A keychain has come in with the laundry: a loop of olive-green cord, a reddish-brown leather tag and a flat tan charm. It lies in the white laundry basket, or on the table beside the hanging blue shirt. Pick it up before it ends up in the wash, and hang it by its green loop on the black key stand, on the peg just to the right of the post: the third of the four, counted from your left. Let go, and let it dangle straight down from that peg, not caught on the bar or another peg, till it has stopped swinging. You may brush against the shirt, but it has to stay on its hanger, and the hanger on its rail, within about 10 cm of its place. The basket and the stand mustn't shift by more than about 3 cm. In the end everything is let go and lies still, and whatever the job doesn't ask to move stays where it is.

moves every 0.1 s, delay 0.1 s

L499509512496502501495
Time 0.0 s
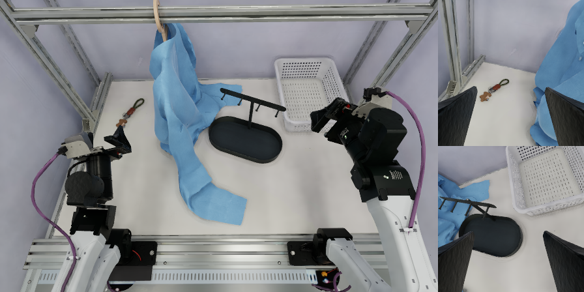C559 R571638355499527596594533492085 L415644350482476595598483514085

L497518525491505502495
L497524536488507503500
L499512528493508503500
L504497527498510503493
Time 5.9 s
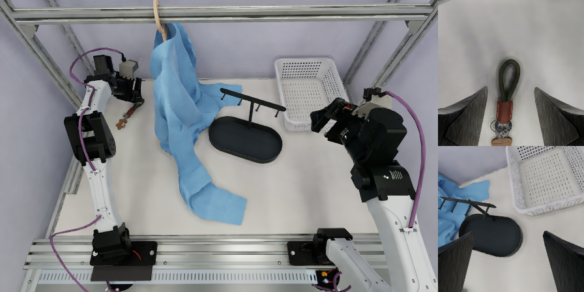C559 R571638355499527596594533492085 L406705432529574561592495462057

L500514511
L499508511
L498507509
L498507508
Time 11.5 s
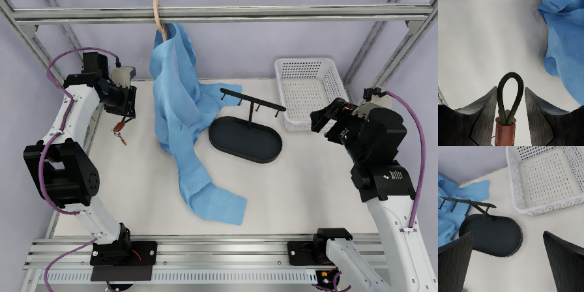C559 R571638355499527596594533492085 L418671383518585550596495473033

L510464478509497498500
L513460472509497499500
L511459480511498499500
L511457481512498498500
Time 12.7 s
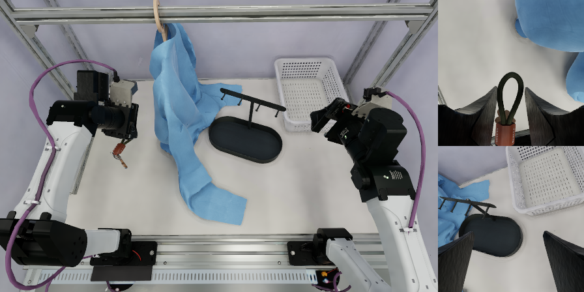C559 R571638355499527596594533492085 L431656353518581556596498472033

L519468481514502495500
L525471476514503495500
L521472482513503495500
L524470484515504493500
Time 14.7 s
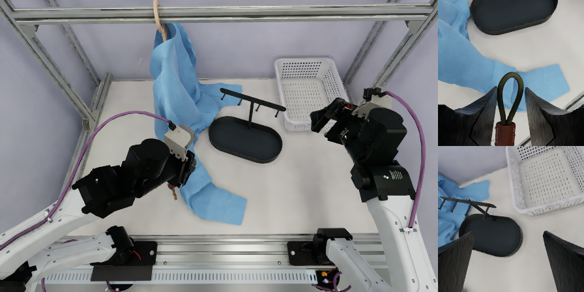C559 R571638355499527596594533492085 L479655329554549568579498439033

L550461527516494475500
L550460529516493474500
L543460526515494476500
L542463529515493476500
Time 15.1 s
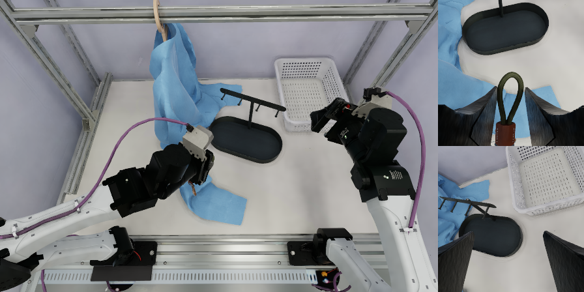C559 R571638355499527596594533492085 L492657334555539573580497441033

L542462532516492476500
L535461528515493477500
L534465532516493478500
L532465535517492479500
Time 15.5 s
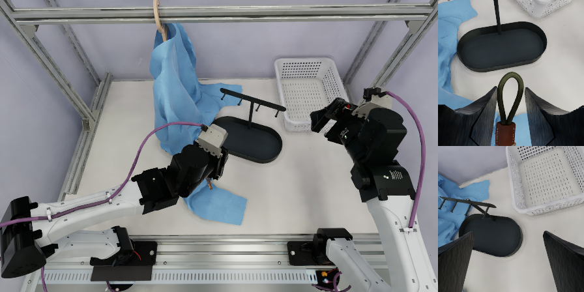C559 R571638355499527596594533492085 L500660340554530579583496445033

L527461531516493480500
L526467534517493481500
L524467537518492481500
L521464534517493481500
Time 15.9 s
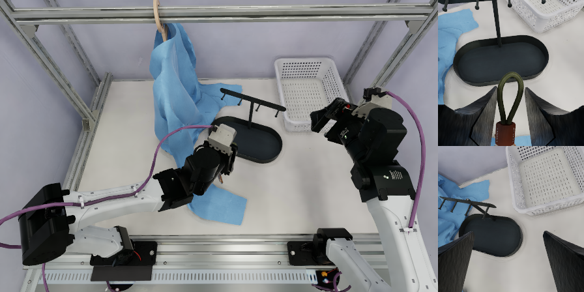C559 R571638355499527596594533492085 L507662348551520584586496449033

L519469539518492482500
L517466544520491481500
L514461539519492481500
L515465541519493481500
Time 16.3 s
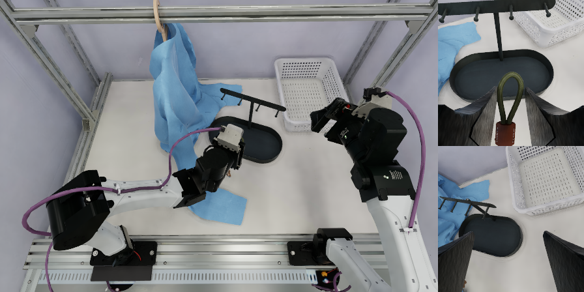C559 R571638355499527596594533492085 L512669356546513588589499454033

L516458539520494479500
L517454540521494478500
L514452534519495479500
L514446530518496479500
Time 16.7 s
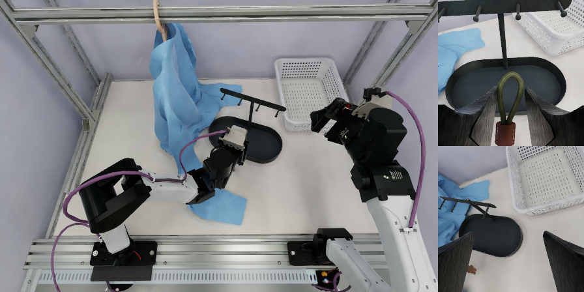C559 R571638355499527596594533492085 L515676364542505590591500457033

L512442527518497478500
L513444527518497479500
L510451525516497481500
L508454523515497483500
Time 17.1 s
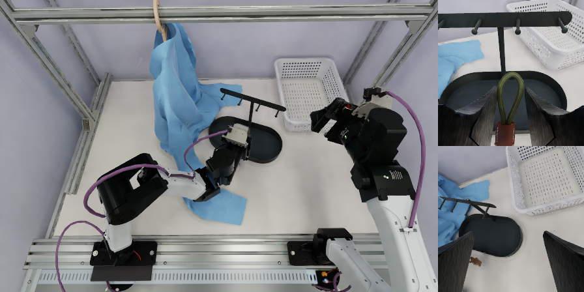C559 R571638355499527596594533492085 L518674368541496591591498459033

L507452521514498483500
L507451521514498483500
L507453521514498483500
L506455519513498484500
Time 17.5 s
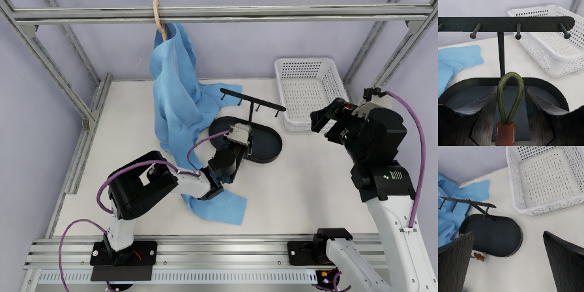C559 R571638355499527596594533492085 L519674371539491592592496461033

L505456516512499485500
L503455514511499486500
L502452513511499486500
L502453513511499487500
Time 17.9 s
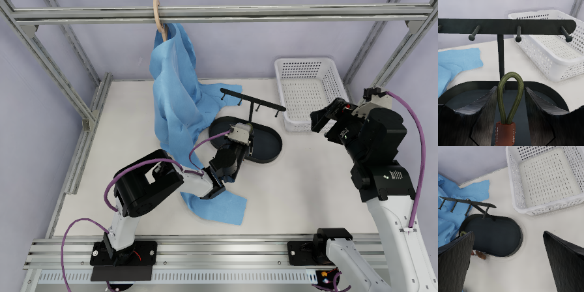C559 R571638355499527596594533492085 L520674372538488592592496461033

L502455512510499487500
L502456512510499487500
L502459511509500488500
L502469506507500491500
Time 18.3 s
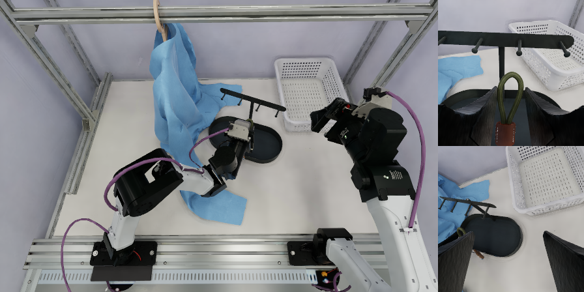C559 R571638355499527596594533492085 L520667375536481591592492462033

L502483501504501495500
L503492498502502498500
L503498497
L503500498
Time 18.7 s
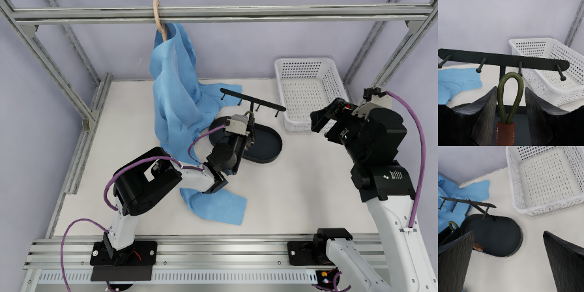C559 R571638355499527596594533492085 L520663376534476591592488462033

L503500498
L502501498
L501501499
hold
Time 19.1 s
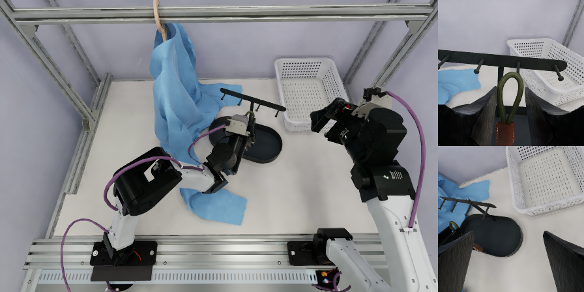C559 R571638355499527596594533492085 L520663376535476590591489461033

hold
L504501504
L507502507
L509502510
L507505509
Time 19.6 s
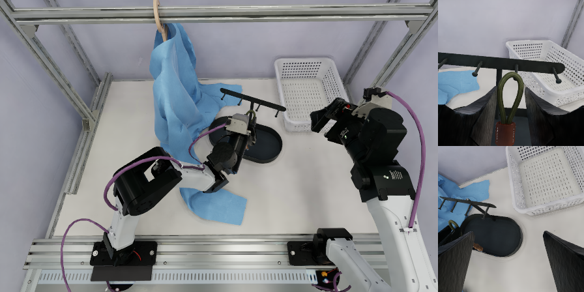C559 R571638355499527596594533492085 L522660376535474590591488460033

L506511509498499502500
L504512510498498502500
L505510511498498502500
L505510512498498502500
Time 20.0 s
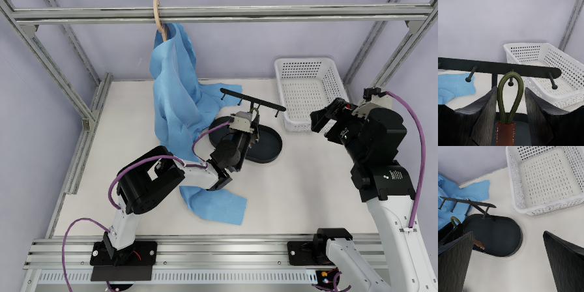C559 R571638355499527596594533492085 L524661378536474590591488460033

L503510512498498502500
L501510510498498502500
L499511508498498502500
L498510506498498502500
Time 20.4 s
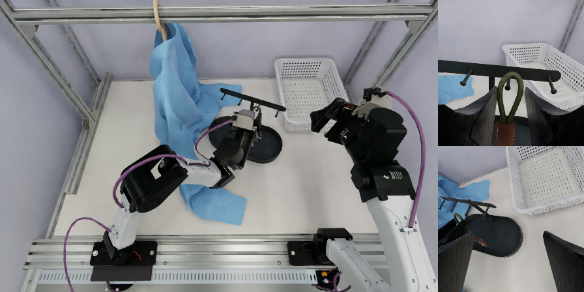C559 R571638355499527596594533492085 L525661379536474590591488460033

L498509506498498502500
L498508506498498502500
L498508506498498502500
L498508505
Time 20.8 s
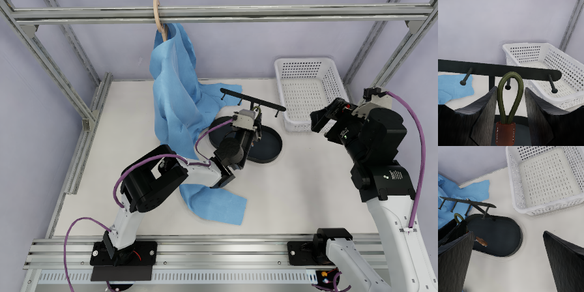C559 R571638355499527596594533492085 L526662380536475590591488461033

L498507504
L498504502
hold
L498498500
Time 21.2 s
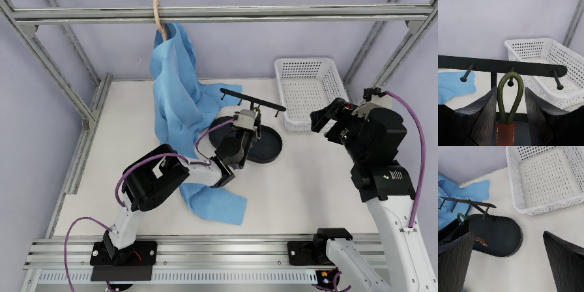C559 R571638355499527596594533492085 L525664381535477591592490461033

L498498500
L499498500
L499498500
L499498500
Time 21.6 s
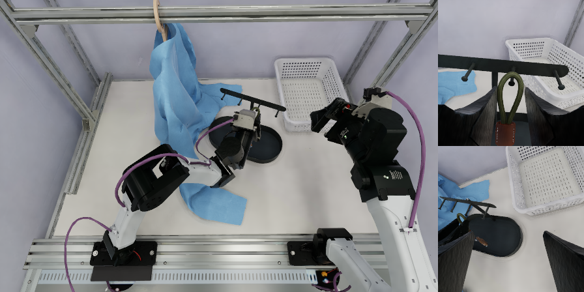C559 R571638355499527596594533492085 L525664381535477591592489462033

L500498500
L500498500
L500498500
L500498500
L503497505
L505497510
L508499514500499500500
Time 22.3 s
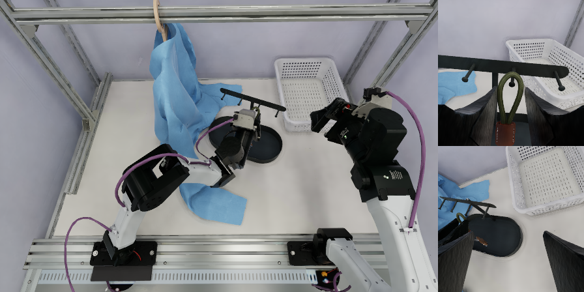C559 R571638355499527596594533492085 L525662382534475591592488463033

L509506516
L508512511498499503500
L507514509498500503500
L506512508498500503500
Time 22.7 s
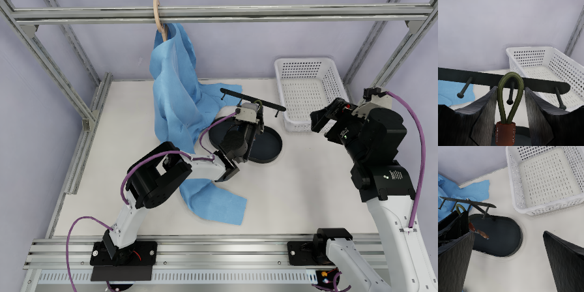C559 R571638355499527596594533492085 L527661386532474591592488464033

L506509509
L505508508
L503510505
L503514502498500502500
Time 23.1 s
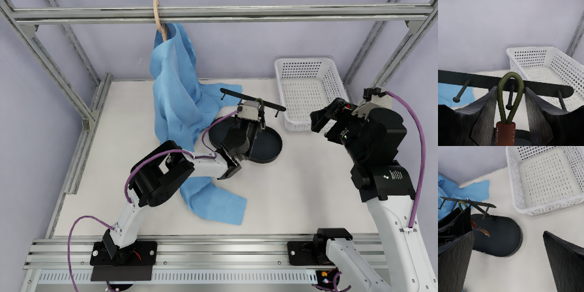C559 R571638355499527596594533492085 L528661388531474591593487465033

L503516500
L503517500
L502513499
L502508499
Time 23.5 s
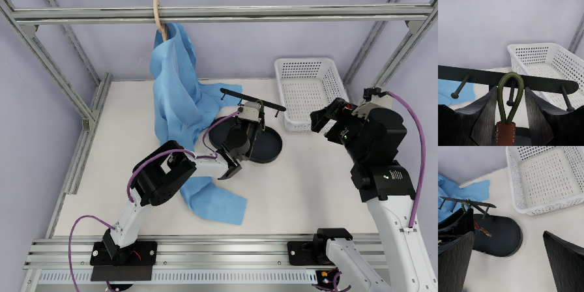C559 R571638355499527596594533492085 L528665389532476592593489465033

L502505499
L501504499
L502504499
L502504499
L502504499
L501503498
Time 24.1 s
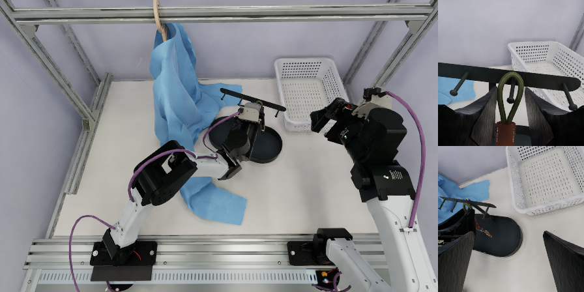C559 R571638355499527596594533492085 L529666389532477592593489465033

hold
L501498498
L501498498
hold
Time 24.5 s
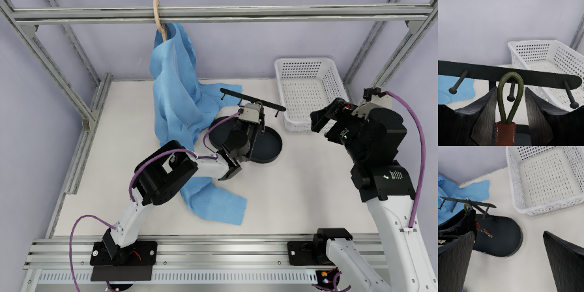C559 R571638355499527596594533492085 L529666389532476592593489465033

hold
hold
L500500499500501500517
L500500499500500501517
L500500499500500501514
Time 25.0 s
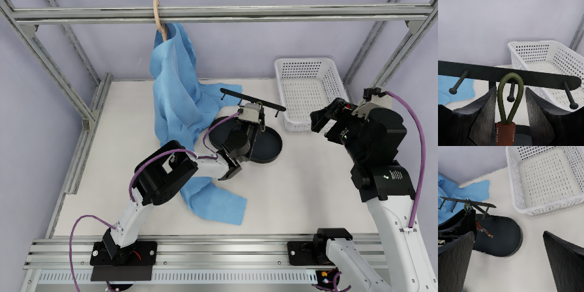C559 R571638355499527596594533492085 L529666389531476592593488465048

hold
hold
hold
hold
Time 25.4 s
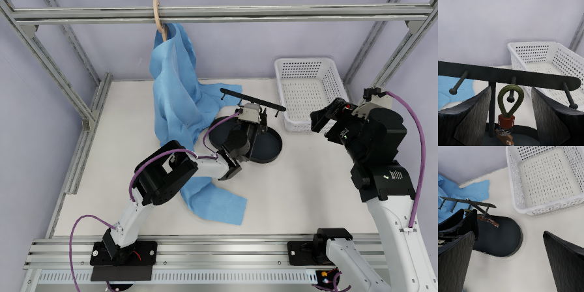C559 R571638355499527596594533492085 L529666389531476592593488465049

L496501494500500501511
L493501488500500501511
L489500479500500501521
L486493473500500500513
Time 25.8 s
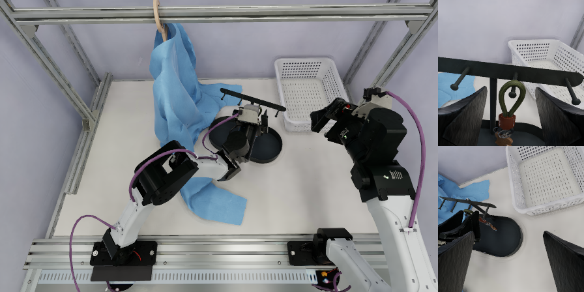C559 R571638355499527596594533492085 L527670387532479592593490465063

L484479467502500498522
L483469468504500496513
L482470472504499496510
L486478482503498497500
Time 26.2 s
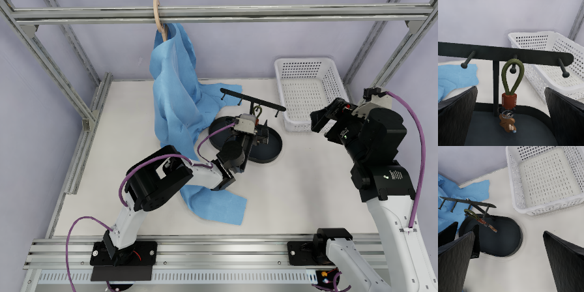C559 R571638355499527596594533492085 L524666378533478592593489464084

L488485485
L489489487
L489491485
L490488486
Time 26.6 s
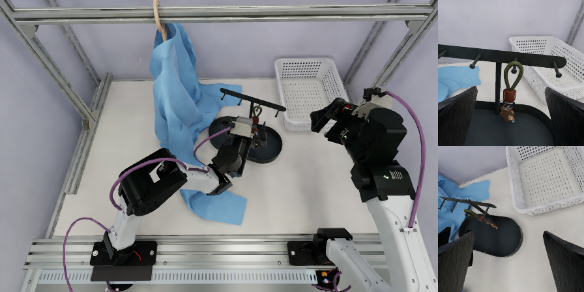C559 R571638355499527596594533492085 L522665374532478592593489465084

L490487488
L491488489
L490490489
L491490489
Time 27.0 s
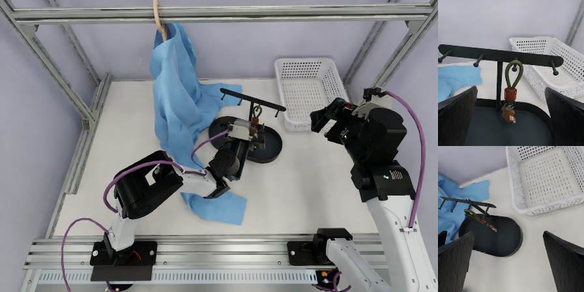C559 R571638355499527596594533492085 L520663371532477592593489465084

L493491491
L494492494
L495493496
L495495496
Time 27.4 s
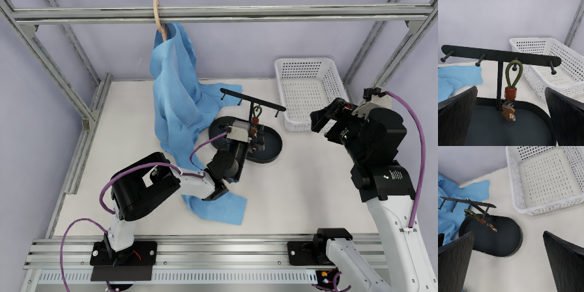C559 R571638355499527596594533492085 L520662370532477592593489465084

L495495496
L495495496
L496494497
L498494498
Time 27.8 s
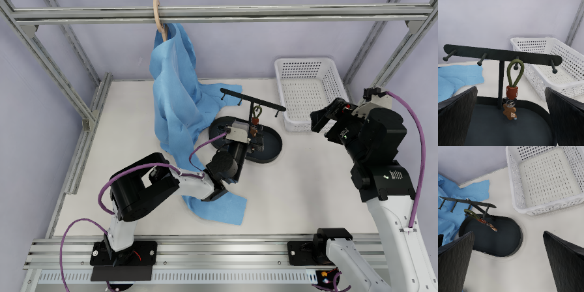C559 R571638355499527596594533492085 L519661369531476592593489465084

L499497499
hold
L500503500
L501503501
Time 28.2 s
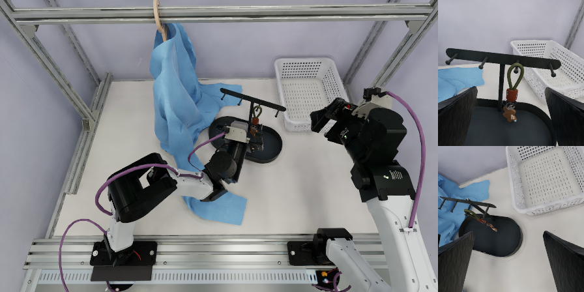C559 R571638355499527596594533492085 L518660369531475592593489465084

L501502501
hold
L501502501
hold
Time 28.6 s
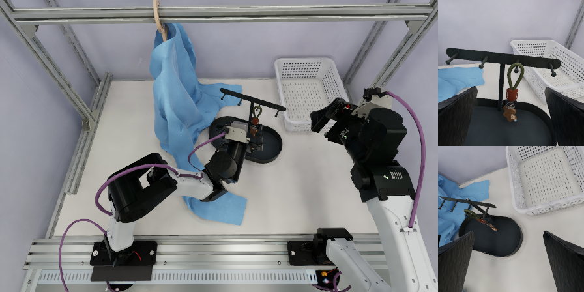C559 R571638355499527596594533492085 L518660369531476592593489465084

hold
hold
hold
hold
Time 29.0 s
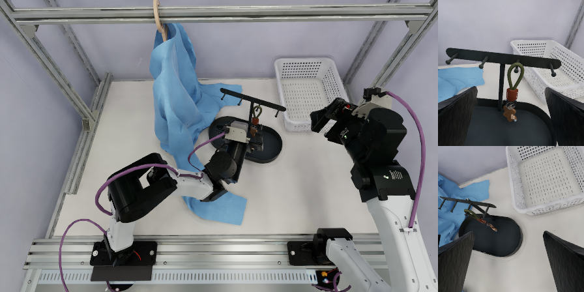C559 R571638355499527596594533492085 L518660369531476592593489465084

hold
hold
hold
hold
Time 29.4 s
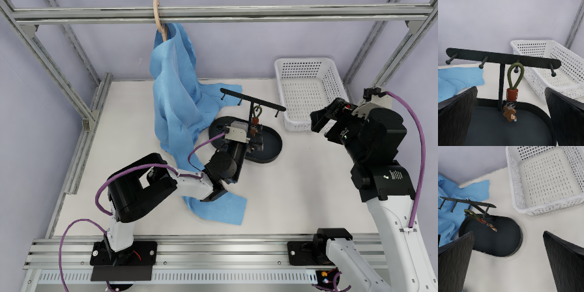C559 R571638355499527596594533492085 L518660369531476592593489465084

done
